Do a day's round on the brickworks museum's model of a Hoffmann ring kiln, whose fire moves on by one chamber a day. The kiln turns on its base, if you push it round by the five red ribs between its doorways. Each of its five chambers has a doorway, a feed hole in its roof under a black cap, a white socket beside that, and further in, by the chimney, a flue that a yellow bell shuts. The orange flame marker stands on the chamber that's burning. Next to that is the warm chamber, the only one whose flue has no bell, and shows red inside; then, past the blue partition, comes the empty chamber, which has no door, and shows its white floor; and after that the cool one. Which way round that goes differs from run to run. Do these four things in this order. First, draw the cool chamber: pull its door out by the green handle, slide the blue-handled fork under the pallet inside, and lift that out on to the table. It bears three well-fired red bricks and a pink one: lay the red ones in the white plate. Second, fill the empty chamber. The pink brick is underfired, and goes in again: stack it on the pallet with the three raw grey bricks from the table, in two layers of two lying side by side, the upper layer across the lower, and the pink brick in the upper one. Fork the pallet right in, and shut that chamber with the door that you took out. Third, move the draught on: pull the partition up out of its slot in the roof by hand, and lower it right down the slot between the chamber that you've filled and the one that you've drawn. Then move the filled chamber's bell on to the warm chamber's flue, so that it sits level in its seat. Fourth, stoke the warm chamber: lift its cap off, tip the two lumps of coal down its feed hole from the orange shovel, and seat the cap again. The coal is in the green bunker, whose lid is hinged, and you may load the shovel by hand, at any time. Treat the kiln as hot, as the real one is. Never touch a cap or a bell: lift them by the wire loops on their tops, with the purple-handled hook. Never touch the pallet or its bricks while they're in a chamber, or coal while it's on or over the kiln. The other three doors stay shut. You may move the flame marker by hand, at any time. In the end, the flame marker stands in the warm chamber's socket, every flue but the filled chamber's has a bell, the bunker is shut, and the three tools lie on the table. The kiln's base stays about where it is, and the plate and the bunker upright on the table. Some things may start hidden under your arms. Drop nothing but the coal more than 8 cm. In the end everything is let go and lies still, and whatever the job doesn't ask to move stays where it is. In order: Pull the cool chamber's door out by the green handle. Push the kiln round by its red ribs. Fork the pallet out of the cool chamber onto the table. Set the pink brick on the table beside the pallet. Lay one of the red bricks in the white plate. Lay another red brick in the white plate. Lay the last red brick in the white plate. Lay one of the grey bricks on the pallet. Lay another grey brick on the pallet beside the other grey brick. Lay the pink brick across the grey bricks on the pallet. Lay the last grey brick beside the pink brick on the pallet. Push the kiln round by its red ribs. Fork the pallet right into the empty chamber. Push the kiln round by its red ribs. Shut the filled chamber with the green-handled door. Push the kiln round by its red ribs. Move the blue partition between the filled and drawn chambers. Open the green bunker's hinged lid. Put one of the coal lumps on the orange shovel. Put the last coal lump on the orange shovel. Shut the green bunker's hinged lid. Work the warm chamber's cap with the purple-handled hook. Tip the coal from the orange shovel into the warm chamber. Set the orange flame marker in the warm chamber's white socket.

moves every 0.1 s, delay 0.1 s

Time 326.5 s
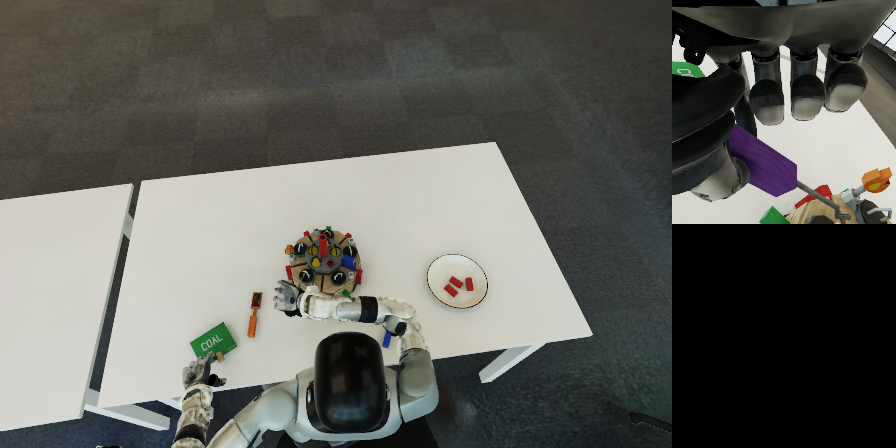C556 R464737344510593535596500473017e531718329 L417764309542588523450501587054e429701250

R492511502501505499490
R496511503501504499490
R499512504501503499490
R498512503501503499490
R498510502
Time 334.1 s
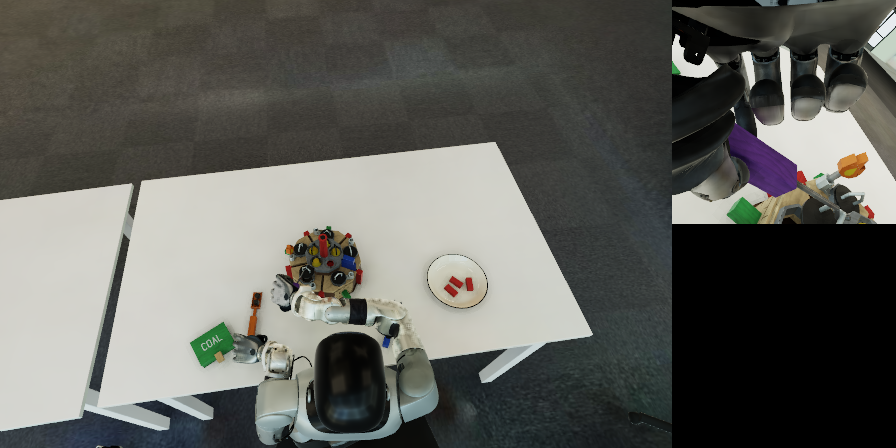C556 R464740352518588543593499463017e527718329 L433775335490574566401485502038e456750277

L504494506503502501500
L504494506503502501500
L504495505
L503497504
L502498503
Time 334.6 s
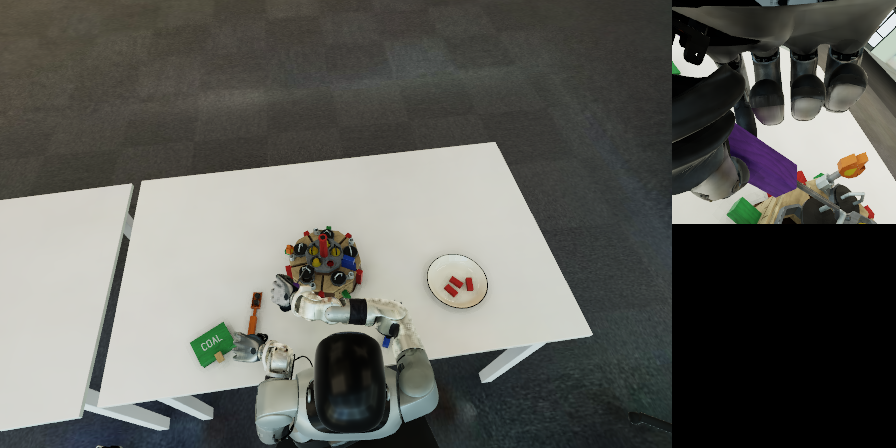C556 R464740352518588543593499463017e527718329 L433774336490573568401484503038e456750277

hold
hold
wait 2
L499504501
L499508502500499500500
L499511502
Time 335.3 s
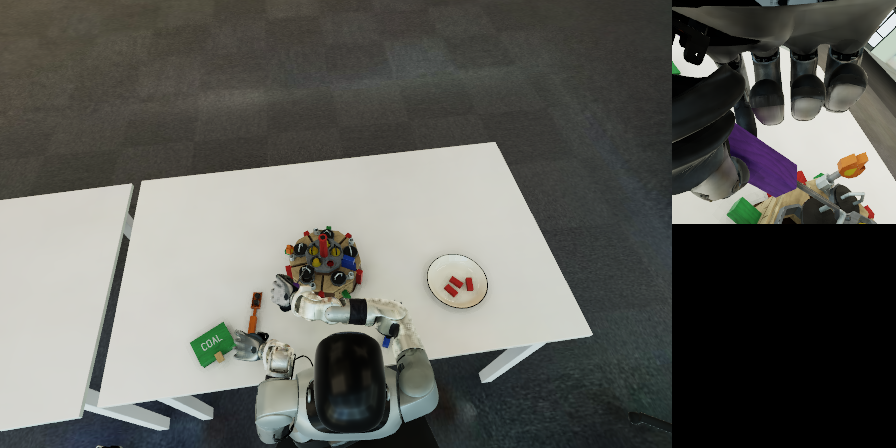C556 R464740352518588543593499463017e527718329 L434775337490572569401484503038e457750278

L499510502
L498508503
L498508503
L498507502
L498506501
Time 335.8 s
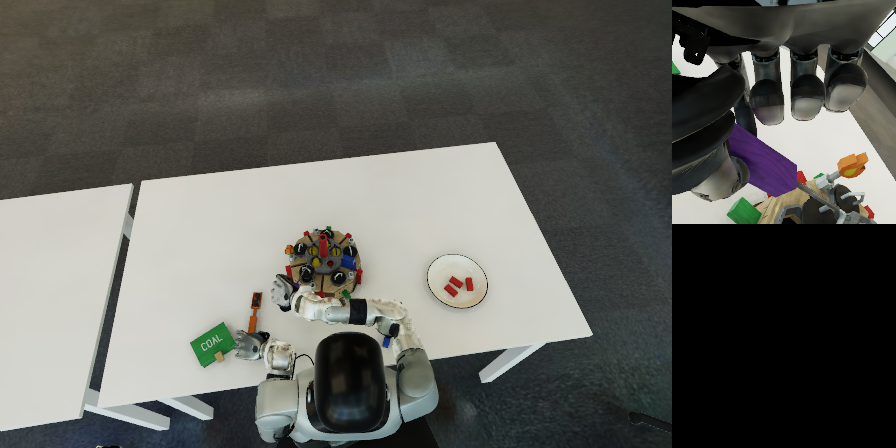C556 R464740352518588543593499463017e527718329 L433777339490571569401483503038e457750278

L499506501
L499505499
L500506498498499499500
L500506497497499498464
L500506497497499498464
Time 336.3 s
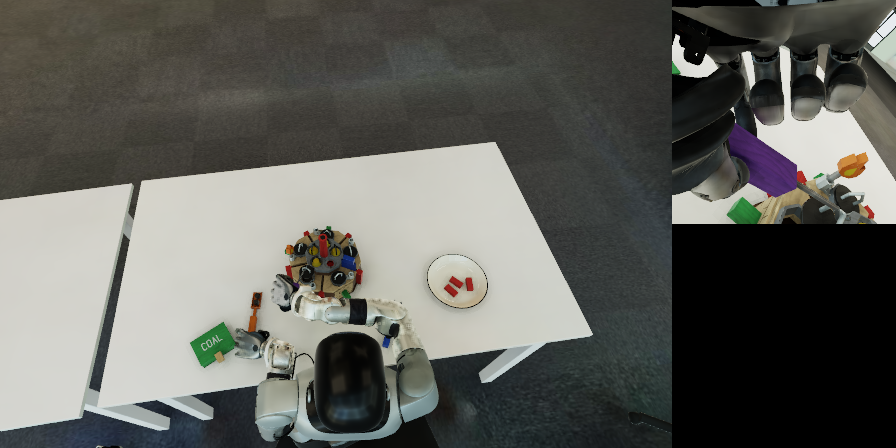C556 R464740352518588543593499463017e527718329 L433778340489571570401483502017e457750279

L499504497498499499486
L499504497498500499486
L499503497498500499486
L500503498
L500503498
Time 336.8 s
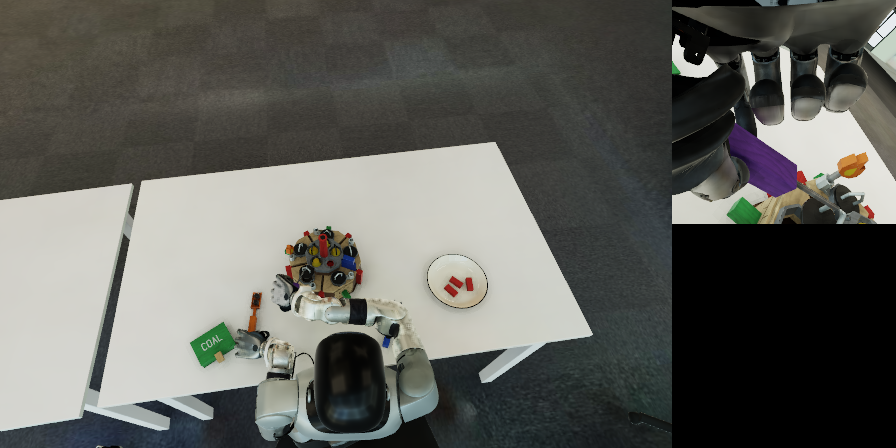C556 R464740352518588543593499463017e527718329 L433778340489571570401484502017e457750279

L500502498
L500502498
L500502498
L500502498
L500502498
L500502498
L500502499
L500501499
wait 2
R506491491500503500490 L500495499501500500490
R512481483500506500490 L500490499
R521476479501508501490 L501481501507502500490
R527478481500508501490 L500474503513503500490
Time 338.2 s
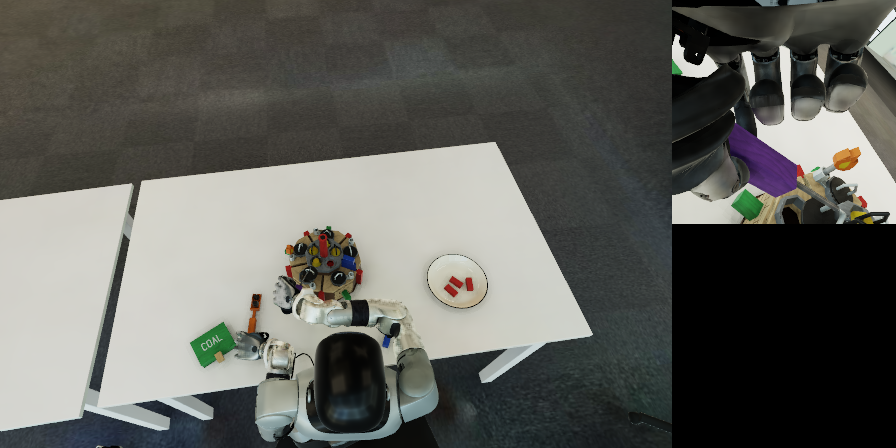C556 R468735348522588542591498458017e529718329 L433778337490573567401485502017e455750278

R533483484500508501490 L501472508514510500490
R535487486499507501490 L503472516513516500490
R538493490499507501490 L504474520510520501490
R537495492500506502490 L507475522508521499490
R538499495500506501490 L508474524508521499490
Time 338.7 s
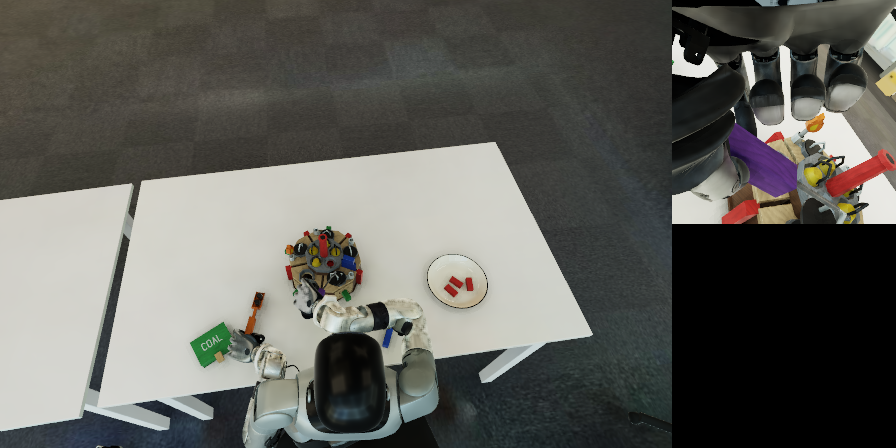C556 R486730343527588539584498446017e541718329 L432771339507570571404485524017e446745273

R538500497500505501490e536496494 L509473525508521499490
R538503499500505501490e539494491 L510473527508521498490
R537507498499504501490 L510471529508522498490
R535511500498504501490 L509470530508522499490
R536510503498505501490 L509469530508522499490
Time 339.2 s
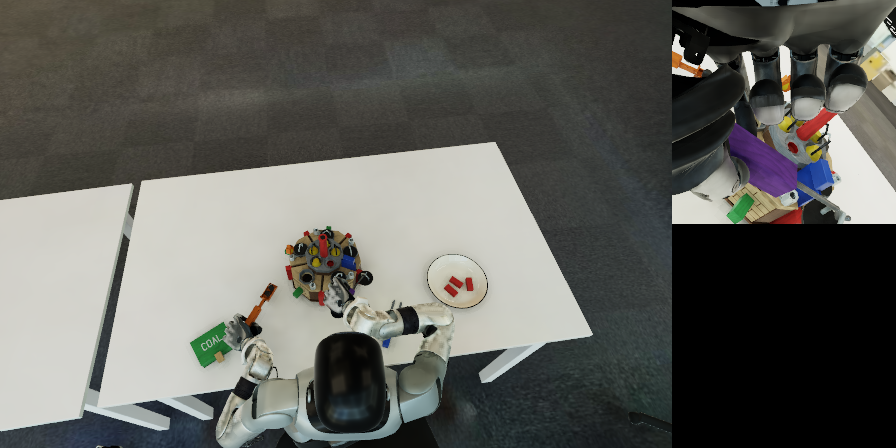C556 R504732345531588537578499438017e558717323 L434765346530570565416488552017e434737275

R534510505499504501490 L510470530508521499490
R533511507500504501490 L509471530508521499490
R532513509500503501490 L508473528508519499490
R532514511500504501490 L507475525508518499490
R530515512499504501490 L507476523508516499490
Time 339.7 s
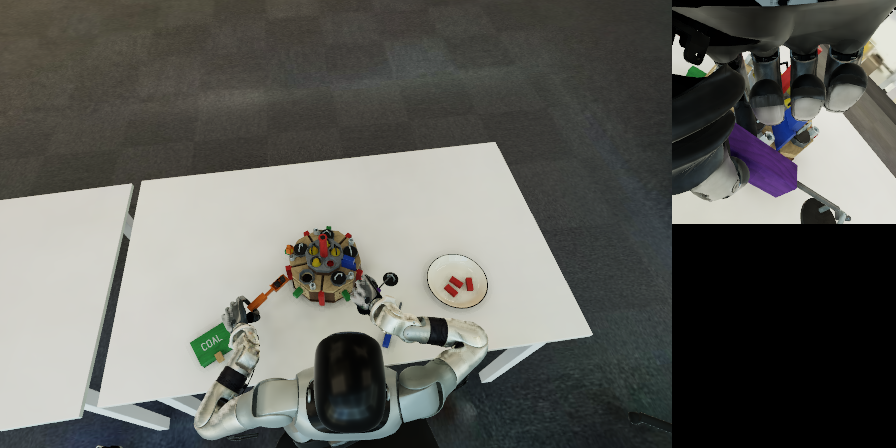C556 R520737349533588535573499432017e571715312 L436760354548569555432490572017e427729279

R527515513499504501490 L506477521508515499490
R520512511499503501490 L505478518508512500490
R517511510499503500490 L505480516508510500490
R514511509499503500490 L505481514509509500490
R514511508499504500490e502505493 L504481513508508501490
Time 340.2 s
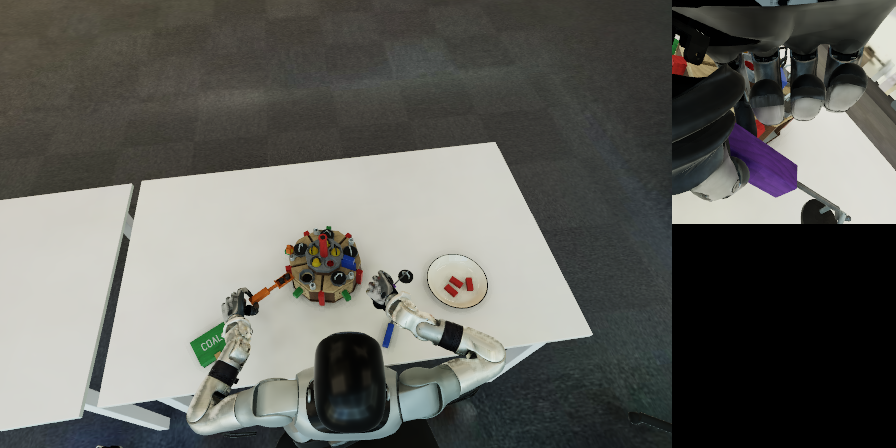C556 R528742354534588533571499429017e576714305 L437759357556567548441491580017e425726280

R513510507499504500490 L503480513509507501490
R511507507 L503481512508506502490
R510505507 L503481512508506502490
R508505504 L503481512508505502490
R506504501 L503480513509508501490
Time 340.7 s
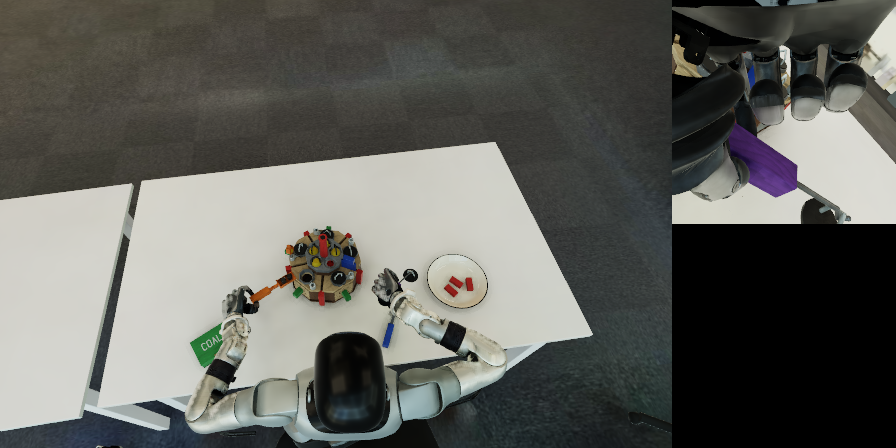C556 R531744356535588533569500428017e577714304 L437758357558567546445491583017e424725281

R504503500 L504480515509511501490
R504502500 L503481515509513501490
R504502500 L503482514508514502490
R504502500 L503483512508514502490e497491507
R502502500 L504483512508514501490
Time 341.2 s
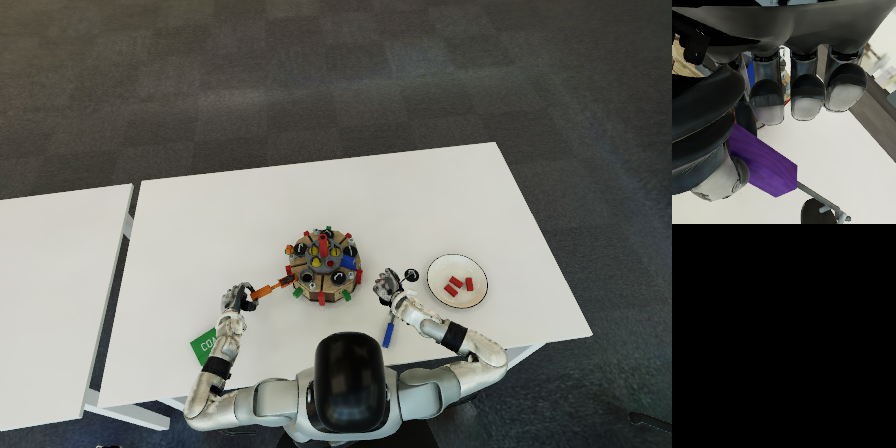C556 R532744356535588532569499427017e577714303 L437758360565567537459490591017e423724282

L504483510508510500490
L504483509508507500490
L504482509508504500490
L504481509507503501490
L503481509508503501490
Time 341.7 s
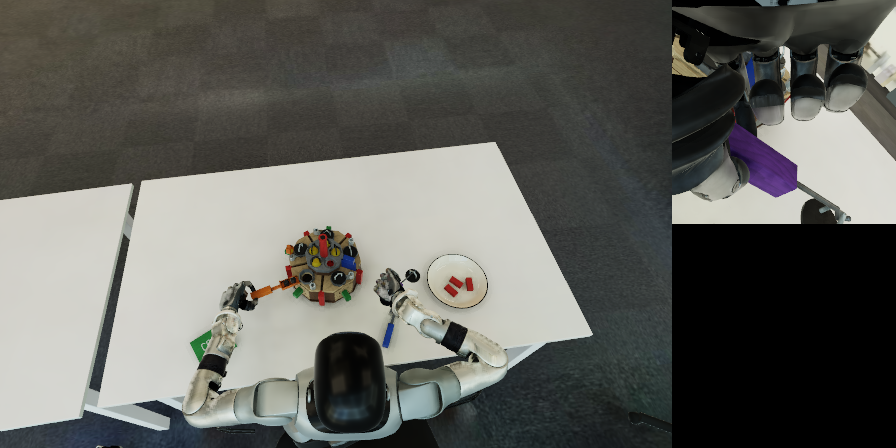C556 R532745356535588532569499427017e577714303 L437758360567566534463490592017e423723283

L504481509508503501490
L504484508507502500490
L501489505504501500490
L501494503
L500497501
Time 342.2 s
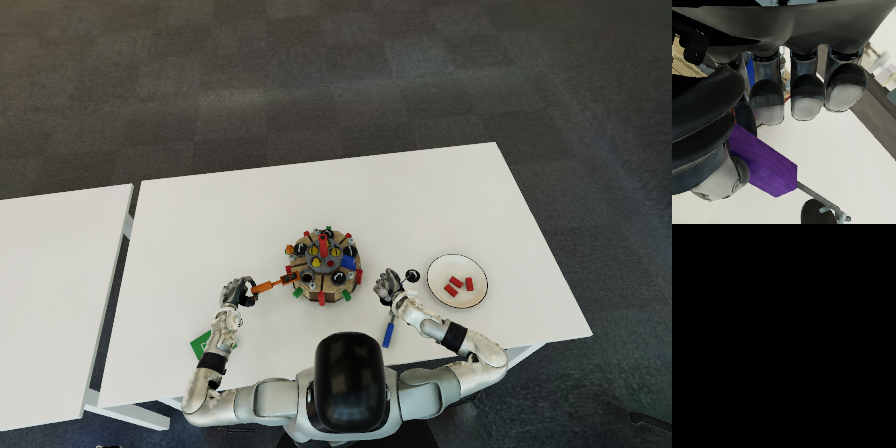C556 R532745356535588532568499427017e577714303 L438754362568564536465485592017e423722284

hold
hold
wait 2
L502498500498499506490
L504495500496498511490
L507493500495498515490
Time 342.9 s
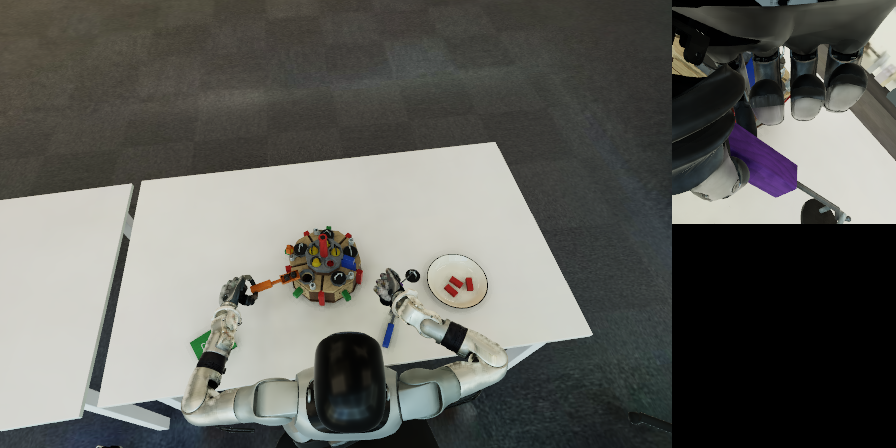C556 R532745356535588532568499427017e577714303 L438752362564568536465484592017e423721285

L508493500494497515490
L508494499494497515490
L507494499494498515490
L504495498494498513490
L503495498495499512490
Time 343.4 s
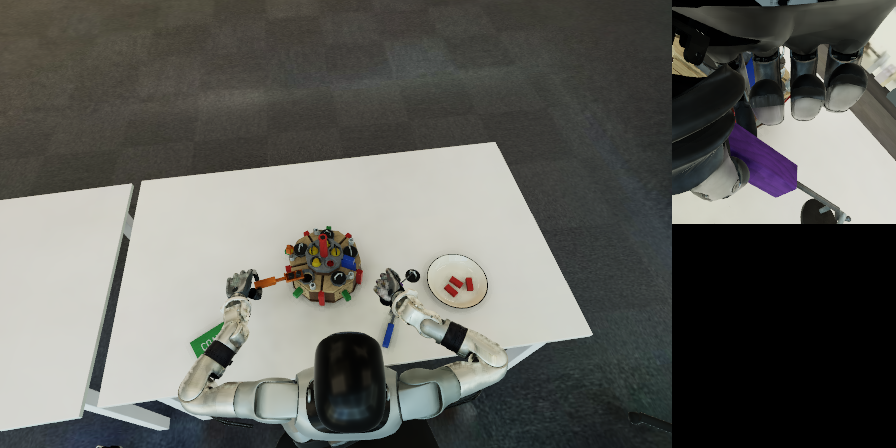C556 R532745356535588532568499427017e577714303 L441748363547582532467484593017e422716290

L502495498496499511490
L503494499496499511490
L503493500496499512490
L503493499495499512490
L503493499495499512490
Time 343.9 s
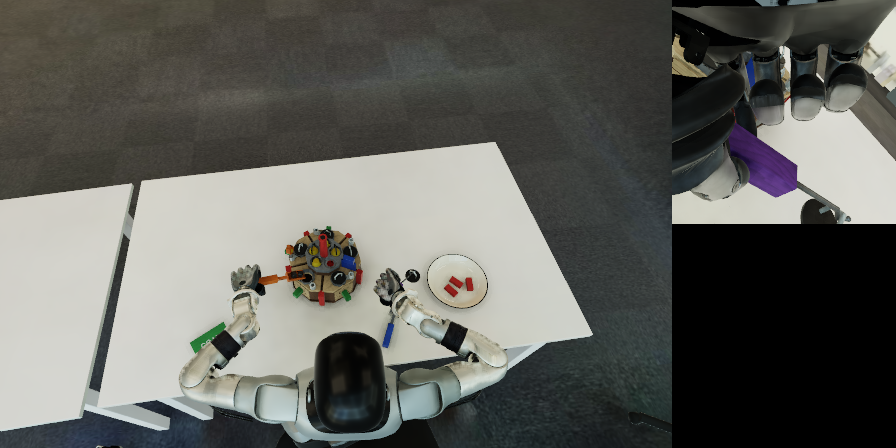C556 R532745356535588532568499427017e577714303 L443743364533590527469484594017e423713296

L503493499495499512490
L503494500496499512490
L503495500496499513490
L504495500496499512490
L506495500495500512490
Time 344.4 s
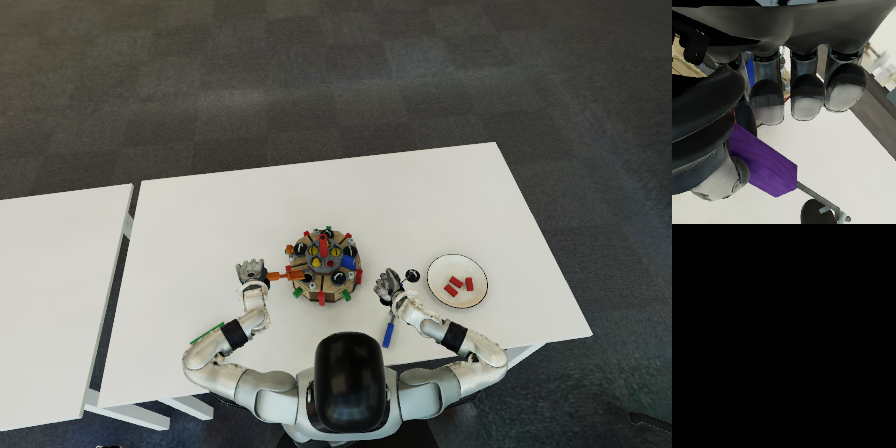C556 R532745356535588532568499427017e577714303 L446738364516596521472484595017e425707305

L505496500495499511490
L506495501496499511490
L504496502496499511490
L504495502496499512490
L503495503496498512490
